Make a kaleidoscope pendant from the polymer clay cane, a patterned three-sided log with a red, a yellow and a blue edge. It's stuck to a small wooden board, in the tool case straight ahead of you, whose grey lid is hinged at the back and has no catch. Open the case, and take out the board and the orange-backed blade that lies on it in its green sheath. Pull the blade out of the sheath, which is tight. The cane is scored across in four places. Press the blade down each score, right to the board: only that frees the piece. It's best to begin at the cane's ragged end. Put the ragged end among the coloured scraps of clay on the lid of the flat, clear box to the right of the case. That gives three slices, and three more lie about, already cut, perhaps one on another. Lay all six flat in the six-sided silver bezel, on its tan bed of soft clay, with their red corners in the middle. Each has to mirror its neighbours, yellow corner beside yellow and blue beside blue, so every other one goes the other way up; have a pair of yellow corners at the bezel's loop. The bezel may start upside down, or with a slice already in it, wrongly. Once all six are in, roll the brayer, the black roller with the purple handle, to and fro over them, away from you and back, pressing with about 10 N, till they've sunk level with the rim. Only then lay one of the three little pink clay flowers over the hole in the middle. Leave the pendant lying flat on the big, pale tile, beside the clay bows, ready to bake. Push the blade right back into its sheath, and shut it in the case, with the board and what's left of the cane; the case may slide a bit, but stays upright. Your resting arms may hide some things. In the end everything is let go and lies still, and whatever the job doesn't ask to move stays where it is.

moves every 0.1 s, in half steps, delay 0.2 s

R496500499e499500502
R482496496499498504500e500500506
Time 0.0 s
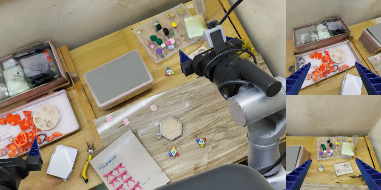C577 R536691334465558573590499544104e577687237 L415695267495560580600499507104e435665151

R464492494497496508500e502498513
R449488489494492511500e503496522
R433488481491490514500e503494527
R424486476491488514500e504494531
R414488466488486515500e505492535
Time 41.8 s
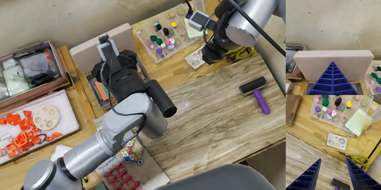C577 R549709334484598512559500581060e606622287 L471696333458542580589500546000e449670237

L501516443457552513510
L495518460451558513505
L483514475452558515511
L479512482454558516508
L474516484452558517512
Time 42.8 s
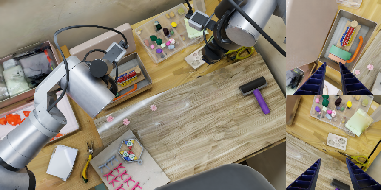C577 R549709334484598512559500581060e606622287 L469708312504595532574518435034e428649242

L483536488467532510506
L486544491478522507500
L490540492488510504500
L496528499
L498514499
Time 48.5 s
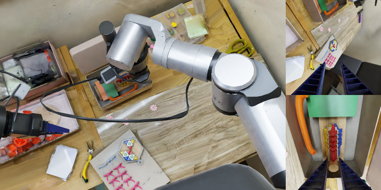C577 R495731324500600500455500589027e544639289 L447697272577564502564423501036e404643212

hold
hold
R501500503500502500482
R500500500500500500482
R500500500500500500490
R500500500500500500490
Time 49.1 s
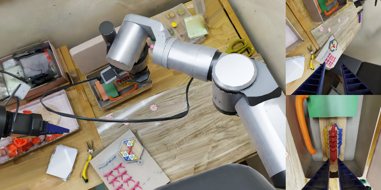C577 R495731324500600500455500589019e544639289 L447697272577564502564423501036e404643212

R500500500500500500490
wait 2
R497494503
R495486509
R491476514
R487470514
R491450507
R496434499
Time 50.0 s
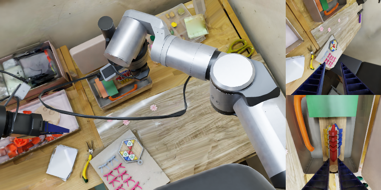C577 R495729326501600500455500589019e543637289 L447697272577564502564423501036e404643212

R500426487499502502490
R505428474499506502490
R517458445502518501490
R526486418502528501490
R533502404498528499490
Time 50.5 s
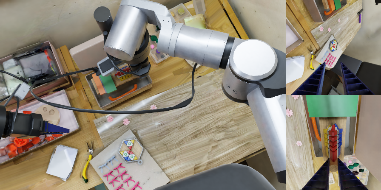C577 R496713322500600501462500592019e550630293 L447697272577564502564423501036e404643212

R535502406498530499490
R534500408499530502490
R534500408499530502490
R536502409500532500490
R534502408500532500490
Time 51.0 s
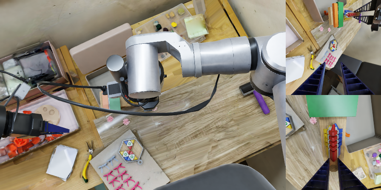C577 R505713299500600500493500600019e563630296 L447697272577564502564423501036e404643212

R532510414500544500490
R528518419500556500490
R520528435498560499490
R511534449497562501490
R506536458499560502490
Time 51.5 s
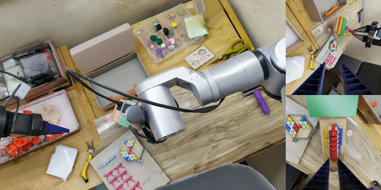C577 R513716277501600501539499592019e569635295 L447697272577564502564423501036e404643212

R506534460500556500490
R500540475498538499490
R498546487498520499490
R497536497500510500490
R497524497
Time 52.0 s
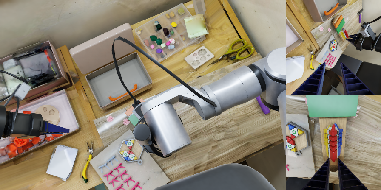C577 R515726268500600500577500564019e571643293 L447697272577564502564423501036e404643212

R496510501
hold
hold
hold
R498500499500500500518
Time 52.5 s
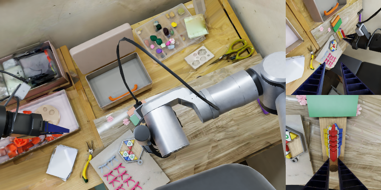C577 R515731268501600500578499562019e571646292 L447697272577564502564423501036e404643212

R497500501500500500518
R497500501500500500513
hold
hold
hold
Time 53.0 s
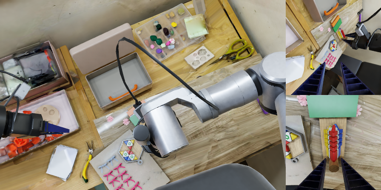C577 R515731268501600500578500562036e571646292 L447697272577564502564423501036e404643212

hold
R499480502500500500523
R497460503500500500523
R495448509502500501540
R497446509502500501529
R497454509500500500531
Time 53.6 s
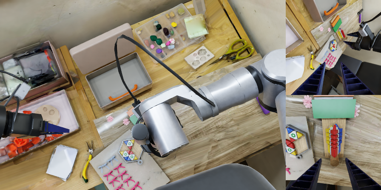C577 R514725268501600500578500562063e570644292 L447697272577564502564423501036e404643212

R497464508500500500518
R500482506502500501509
R501494503
hold
hold
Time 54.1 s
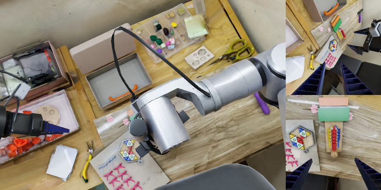C577 R513717270500600500578500562101e570639294 L447697272577564502564423501036e404643212

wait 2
R499502502e504504499
R492508504502496505500e506514496
R483516505505494510500e510528491
R477520505508492513500e512542485
R470522507511490517500e512552479
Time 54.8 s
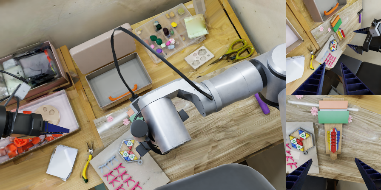C577 R512718271498600503577500564101e571641293 L447697272577564502564423501036e404643212

R466522507512492519500e514560471
R465518509514494520500e516564465
R466512513516496520500e518564460
R469506517517500519500e520564456
R476502521517504519500e519560452
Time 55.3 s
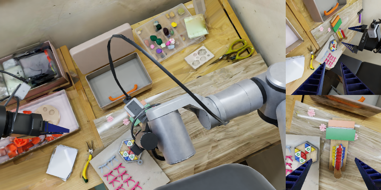C577 R503722276481597516572503569101e575655287 L447697272577564502564423501036e404643212

R483498524518508517500e521556450
R493496525517510512500e520548450
R498494523515510512500e518540455
R505494521512510508500e518532460
R508496513507508505500e511524468
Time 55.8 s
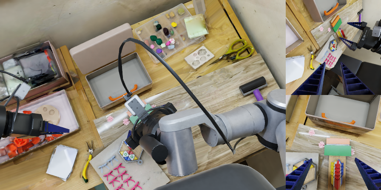C577 R499722284469588535576501565101e579668275 L447697272577564502564423501036e404643212

R504498506503504503500e507514481
Re503506492
hold
hold
hold
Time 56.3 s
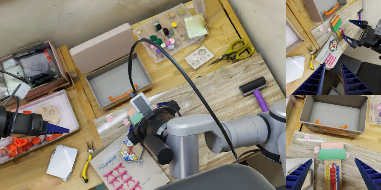C577 R500721287468585541579500562101e582673269 L447697272577564502564423501036e404643212

hold
R496518501
R495536502
R502530501
R501524503
R496526505
R499528502
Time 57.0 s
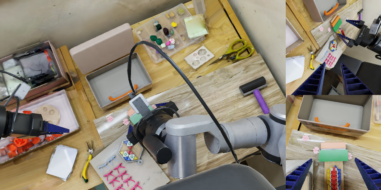C577 R499725288467585541578501562101e583674268 L447697272577564502564423501036e404643212

R499524502
R499520502
R500514500e500496506
R499512502e499494508
R499512508
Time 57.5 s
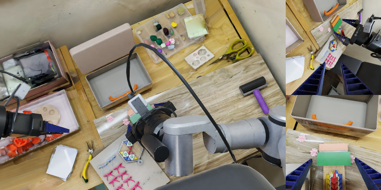C577 R498731288467585541579501562101e583674267 L447697272577564502564423501036e404643212

R501514509
R501512504
R501506503
hold
hold
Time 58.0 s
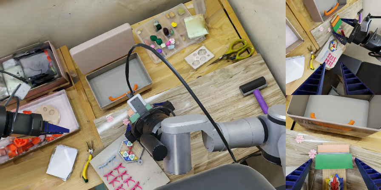C577 R497733289467585541579500562101e582674268 L447697272577564502564423501036e404643212

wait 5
R500500500500500500483
R500500500500500500483
R500500500500500500490
hold
hold
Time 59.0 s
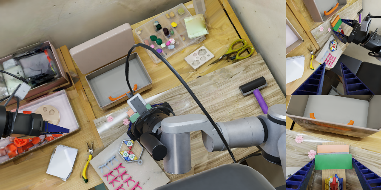C577 R497733290467585541579500562085e582674268 L447697272577564502564423501036e404643212

hold
hold
R500500500500500500482
R500500500500500500482
R500500500500500500487
R500500500500500500487
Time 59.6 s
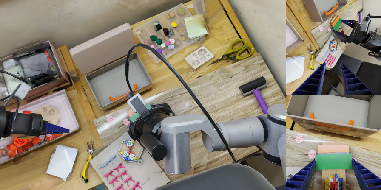C577 R497733290467585541579500562080e583674268 L447697272577564502564423501036e404644212

R500500500500500500487
R500480500 L524504504500500494500
R502460501 L550510509501500485500
R508436501504480508490 L572514512500502477500
R518424498506458513490 L581518516498500474500
R524440498509446516490 L583520518498498474500
R523458495509440518490 L579520517500500475500
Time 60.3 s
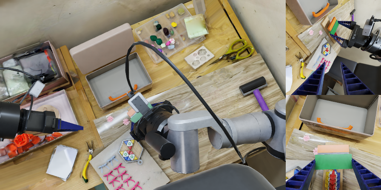C577 R499724289461584538571502570080e588669271 L459699275584554501554416500036e408649214

R532476492507440515490 L575520522500500477500
R529476495509440518490 L571520527497500478500
R528482497507450515490 L565516531498500480500
R526488505507460511490 L559516531500498483500
R518492502506468508490 L540512525500498487500
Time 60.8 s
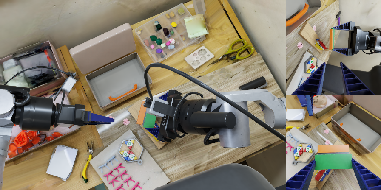C577 R504715286432573512521504598080e613647274 L480703281594534501534406500036e418660222

R515494505504478506490 L528510518498500493500
R509498503502490501490 L511504510
R504500506
hold
hold
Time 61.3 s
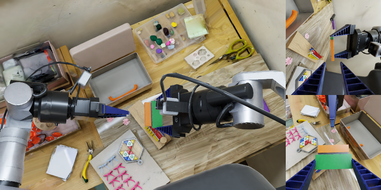C577 R508713286427568499499501600080e617634277 L489705286597526501526403500036e427664228

hold
L523508500500498500493
L542514500498498499493
L535510495
L528508499
L532510500
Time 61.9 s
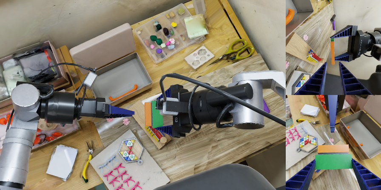C577 R508713286427569499499501600080e617634277 L493707286597526502526403501030e428665228

L532508499
L523506500
L520506498
L515504499
L513504498
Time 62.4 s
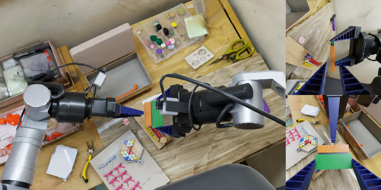C577 R508713286427569499499501600080e617634277 L500709287597526502526403501030e430667228

L513504498
L513504498
L511504500
L511504500
L509502499
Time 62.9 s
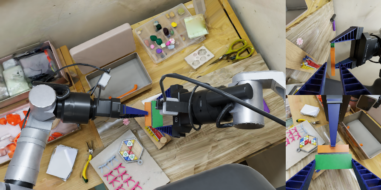C577 R508713286427569499499501600080e617634277 L503710287597526502526403501030e431668228

L504502499
hold
hold
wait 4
L503500499500500500471
L503500497500500500471
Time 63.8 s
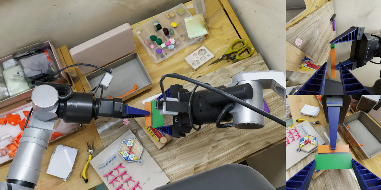C577 R508713286427569499499501600080e617634277 L504710287597526502526403501030e432668228

L503500497500500500486
L501500498500500500492
L488496498500500500492
L475492498500500500492
L466492499
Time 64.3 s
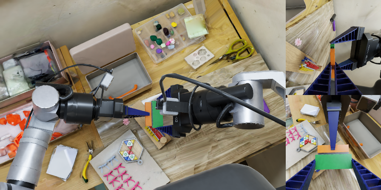C577 R508713286427569499499501600080e617634277 L504710286597526502526403501009e431668228

L466492499
L460490499504504506492
L453488496506508513492
R519502511 L470492496516520533492
R538502518 L491496490526534553492
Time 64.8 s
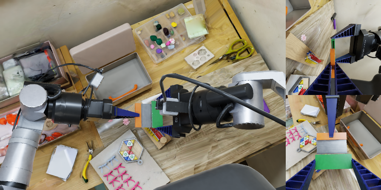C577 R508713286427569499499501600080e617633276 L495708285596529500529404499009e428665228

R563500543499510491490 L508488490531540557492
R576498560494516485490 L508492488529540557492
R574494579493524477490 L511494487529540557492
R567494589492534470490 L508496488530540559492
R558488590494534468490 L511496487528542559492
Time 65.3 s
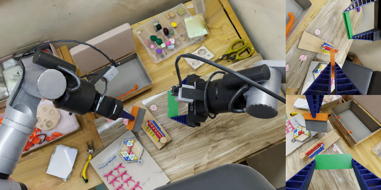C577 R522713295433574502507504600080e621625275 L493708283568572486565432466009e423652236

R557490592492534468490 L515496488529542557492e550462558
R555490591492534468490 L518500489529542557492e564466558
R556488589492534468490 L524504487527540556492
R548488580491530471490 L538516494518528540492
R542490574492528474490 L551526499509516522492
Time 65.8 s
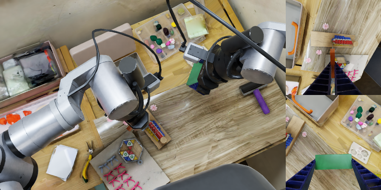C577 R539711319462592512541504591080e616621280 L496709281515599494569485429009e434641249

R535494557494524481490 L537524502505506510492e550488521
R525496543496518486490 L527518501e527484514
R512498521496508492490 L511508504
R500500506 L504502499
hold
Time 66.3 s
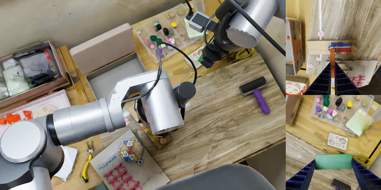C577 R549709334483598513559500581080e607622287 L505714280500600500562501421009e448638257

R497502497
R497502497
R497502497
R497502497
R497502497
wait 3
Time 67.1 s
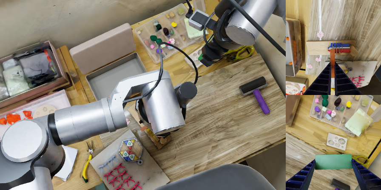C577 R549709334483598512559500580080e606622288 L505714280500600500562500422009e449638257

L502504501
L503508499
L503512499
L503508499
L500506500
L500508500e501490503
L500510500e501490503
L497508503
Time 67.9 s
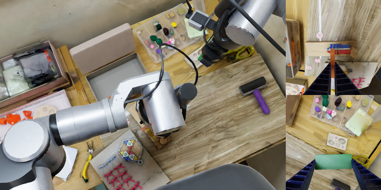C577 R549709334483598512559500580080e606622288 L506716280500600500562500422009e449638257

L497506501
L497506501
L497506501
L497506501
L497506501
L497506501
L497506501
L497506501
L497502501
L497498501
L497496501
L497496501
L500500500
L500504500
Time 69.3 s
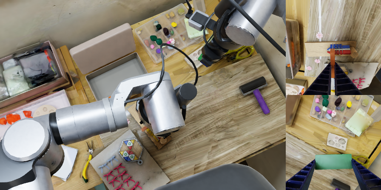C577 R549709334483598512559500580080e606622288 L506716280500600500562500422009e449637257

L500508500
L500510500
L500506500
hold
hold
hold
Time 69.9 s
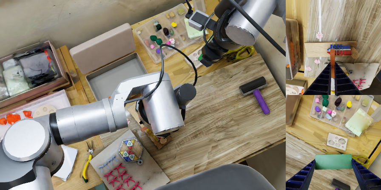C577 R549709334483598512559500580080e606622288 L505717280500600500562500422009e449637257

L502510501
L502518501
L499522497
L499524497
L500522500
L500520500
L500512500
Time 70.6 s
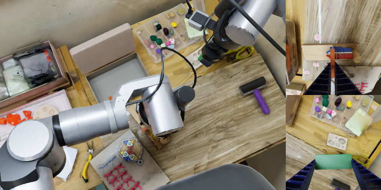C577 R549709334483598512559500580080e606622288 L506722280500600501562500422009e450640257

L501504498
L499486497
L499466497
L502454501
L504456499
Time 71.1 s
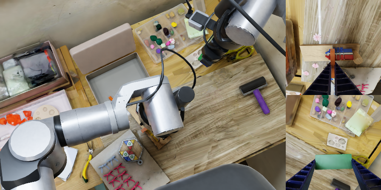C577 R549709334483598512559500580080e606622288 L505722280500600500562500422009e450640257

L506476496
L509494493
L508500490
L505502491
L501504496
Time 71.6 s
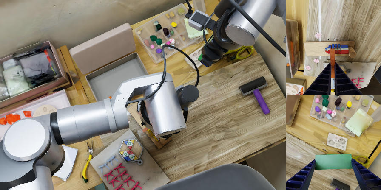C577 R549709334483598512559500580080e606622288 L507715279500600500562500422009e449637258

L501508498
L501508498
L501508498
L502504501
L500502500e501492503
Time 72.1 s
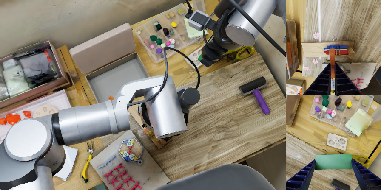C577 R549709334483598512559500580080e606622288 L507717278500600500562501422009e450637257

hold
hold
hold
hold
hold
